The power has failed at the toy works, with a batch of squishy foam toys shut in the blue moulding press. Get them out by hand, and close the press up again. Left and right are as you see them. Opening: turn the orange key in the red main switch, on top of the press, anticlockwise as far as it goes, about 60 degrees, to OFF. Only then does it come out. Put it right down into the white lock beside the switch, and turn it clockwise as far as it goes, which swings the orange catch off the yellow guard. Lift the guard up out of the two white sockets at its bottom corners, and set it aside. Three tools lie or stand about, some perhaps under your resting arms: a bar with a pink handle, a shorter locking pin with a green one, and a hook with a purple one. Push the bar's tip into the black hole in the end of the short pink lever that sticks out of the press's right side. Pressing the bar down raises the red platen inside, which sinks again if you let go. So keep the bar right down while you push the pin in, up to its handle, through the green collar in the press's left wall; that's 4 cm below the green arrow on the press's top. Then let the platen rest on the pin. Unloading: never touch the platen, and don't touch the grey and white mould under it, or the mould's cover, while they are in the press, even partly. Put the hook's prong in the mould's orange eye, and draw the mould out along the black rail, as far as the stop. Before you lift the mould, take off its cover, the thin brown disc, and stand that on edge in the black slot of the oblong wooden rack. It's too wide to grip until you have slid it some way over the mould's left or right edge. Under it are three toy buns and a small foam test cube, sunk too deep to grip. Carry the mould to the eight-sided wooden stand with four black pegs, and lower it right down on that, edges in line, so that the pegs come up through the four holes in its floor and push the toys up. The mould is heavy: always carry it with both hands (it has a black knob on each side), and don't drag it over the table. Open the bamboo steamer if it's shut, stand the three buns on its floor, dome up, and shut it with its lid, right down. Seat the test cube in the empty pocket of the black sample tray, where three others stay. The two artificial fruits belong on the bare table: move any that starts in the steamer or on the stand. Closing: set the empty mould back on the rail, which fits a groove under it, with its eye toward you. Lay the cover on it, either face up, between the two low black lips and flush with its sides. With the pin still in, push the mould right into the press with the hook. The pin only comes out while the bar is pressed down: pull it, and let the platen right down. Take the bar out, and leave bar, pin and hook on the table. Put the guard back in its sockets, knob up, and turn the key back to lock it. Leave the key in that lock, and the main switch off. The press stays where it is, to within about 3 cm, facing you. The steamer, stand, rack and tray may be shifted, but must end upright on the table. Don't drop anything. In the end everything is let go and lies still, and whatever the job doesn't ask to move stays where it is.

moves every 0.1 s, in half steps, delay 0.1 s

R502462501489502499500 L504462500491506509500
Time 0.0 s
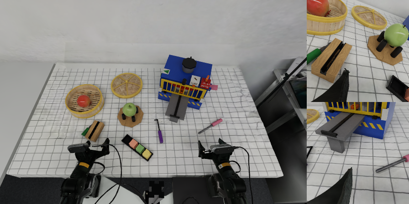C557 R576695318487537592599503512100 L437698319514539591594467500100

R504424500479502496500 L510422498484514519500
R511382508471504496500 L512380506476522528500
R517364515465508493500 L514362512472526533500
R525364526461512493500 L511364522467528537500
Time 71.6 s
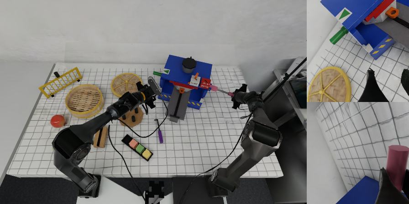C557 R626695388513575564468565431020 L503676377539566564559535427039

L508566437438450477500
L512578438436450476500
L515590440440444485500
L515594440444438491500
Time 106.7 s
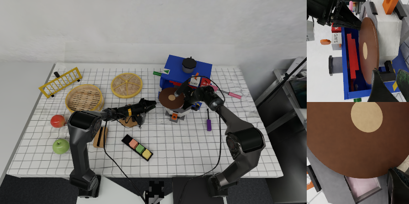C557 R553692376485589543563475574000 L509691373592516536486599492027

R497506496
R497506496
R498506495
R500506496
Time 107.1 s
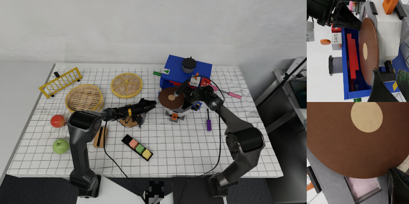C557 R553692377485589543562475574000 L509691373592516536486599492027

R500506496
R500504496
R500504496
R500504496
R499504497
R499504497
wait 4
R517478493500500500532 L515500510
R534454486500500500532 L533500519
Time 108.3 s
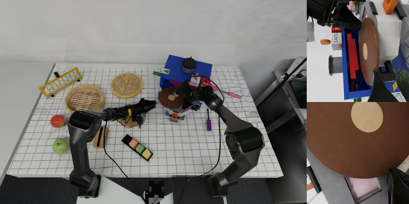C557 R553691377486589543562475574010 L510691373592515536486599493027

R554440456501516507522 L543502525
R565426432508532515500 L546506529
R559422425519552524500 L540502528
R552430421521566529500 L534496525
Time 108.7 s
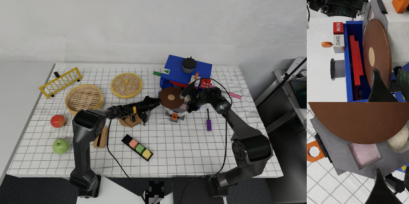C557 R561686364488591540572480567031 L517690377593515535487599494027

R543456448522572532500 L520484517
R538474479525576531500 L511476510
R531498518525574529500 L503484506
R524512544528574528500 L502486501
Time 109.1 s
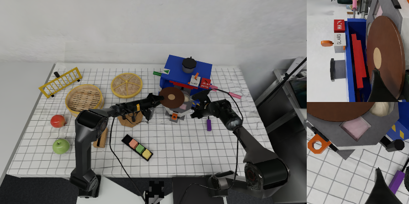C557 R567686355494588548595490530031 L520688379592516536487599491027

R517516558527564526500 L501490498
R510520564524556524500 L502492496
R505506550519534516500 L502492496
R500488534517516511500 L501492498
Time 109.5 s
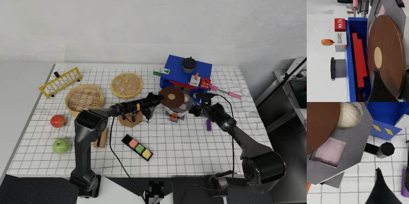C557 R570694362504584554600498496031 L520688379592516536487599491027

R500476522513502505500 L501494498
R500474518512500502500 L501496498
R501474516512498502500
R501474516512498502500
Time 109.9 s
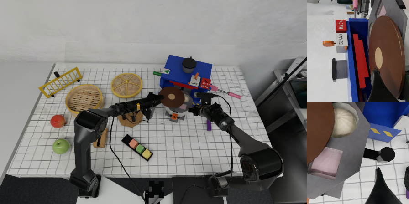C557 R569694363504583555600499494031 L520687379592516536486599492027

R500476513511498501500
R499480511508500502500
R503484508506500501500
R502486505
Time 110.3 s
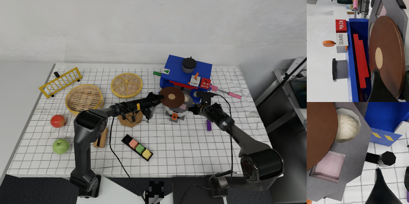C557 R569692364503582558600500495031 L520687379592516536486599492027

R501490503
R501496503
hold
hold
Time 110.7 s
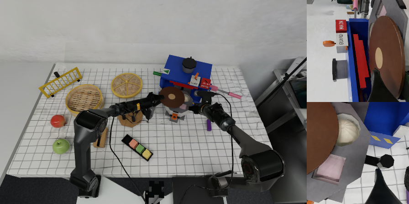C557 R569691364503581559600501495031 L520687379592516536486599492027

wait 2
L500500500500500500474
L500500500500500500474
L500500500500500500489
hold
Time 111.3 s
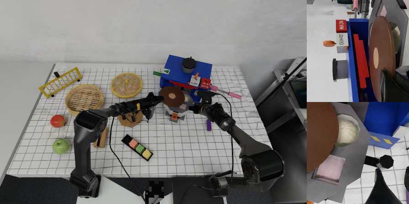C557 R569691364503581559600501495032 L520687379592516536486599492004

hold
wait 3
L492476498
L483452493
L450438479496496498497
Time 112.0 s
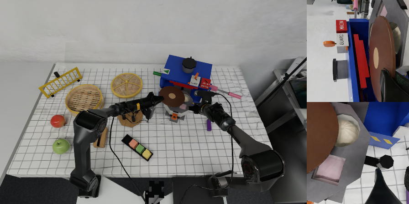C557 R569691364502581559600501495032 L520684378592517536485599492004

L419438465493494496497
L399434456477476488497
L398424449463460476497
L402420446453448469497
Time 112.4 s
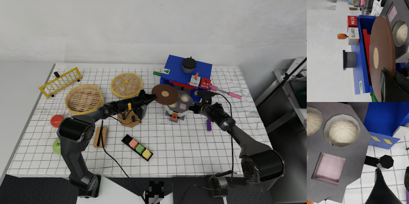C557 R569691364502581559600501495032 L505672372588517544490598482004

L404420450448442466497
L402442454445440467497
L402462454443440466497
L403488452443440466497
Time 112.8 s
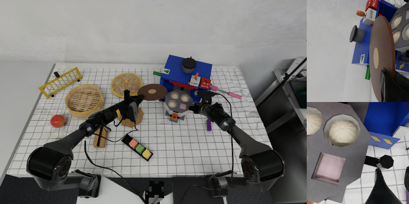C557 R569691364502581559600501495032 L489660363573518566517589457004

L403502452442438465497
L412514456447444468497
L421518461452448471497
L436518467464460479497
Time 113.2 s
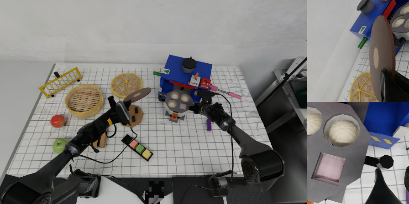C557 R569691364502581559600501495032 L473661355552528581548569445004

L447518472470468484497
L446522470470468484497
L440526464463464481497
L425536454454456476497
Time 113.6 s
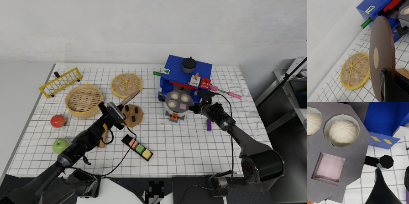C557 R569691364502581559600501495032 L462664348536539585568551448004

L415542447449450473497
L411540442447446472497
L411536442448442470497
L411538442447440468497
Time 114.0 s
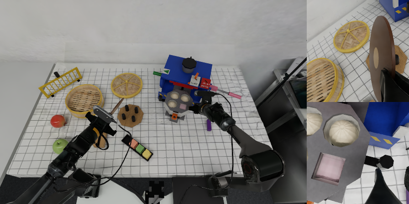C557 R569691364502581559600501495032 L448671339519557580586529458004

L411538442447440468497
L419540444450446470497
L429540445454452471497
L455556461468470479497
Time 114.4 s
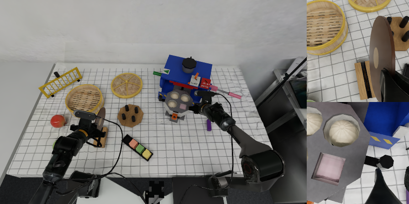C557 R569691364502581559600501495032 L432679328504577564599504488004

L475570478482484486497
L493552492492494494497
L498528499
L499504506
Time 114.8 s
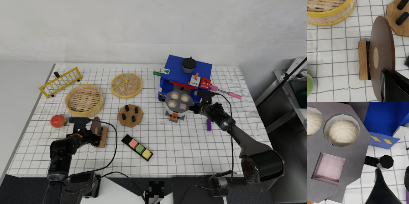C557 R569691364502581559600501495032 L429687324504582557600498496004

L499500506
L499500506
L499500506
L500502504
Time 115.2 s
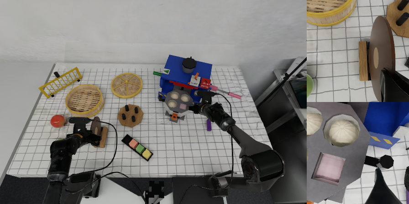C557 R569691364503581559600501495032 L429687324504581558600498496004

hold
hold
hold
hold
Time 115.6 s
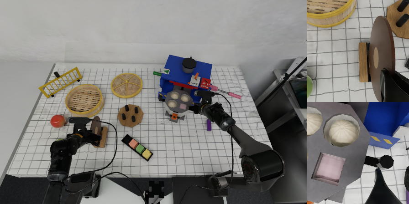C557 R569691364503581559600501495032 L429687325504581558600498496004

hold
L500516504
L500534509502498501497
L501548507
L500554504
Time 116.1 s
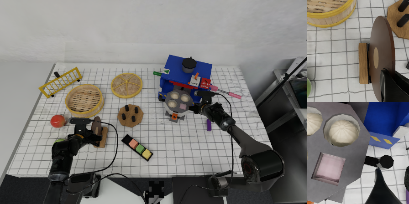C557 R569691364503581559600501495032 L430690326504580560600497497004

L497538501
L497520501
L496506503
L499504502
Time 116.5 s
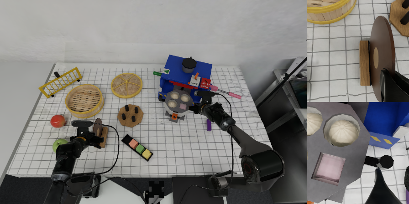C557 R569691364503581559600501495032 L430695326503580560600498498004

L497506501
L497506501
L498504499
hold
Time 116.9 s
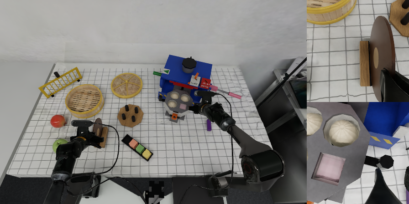C557 R569691364503581559600501495032 L430695326503580560600498498004

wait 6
L500502500497500501529
L500502500497500501529
L501500498500500500519
hold
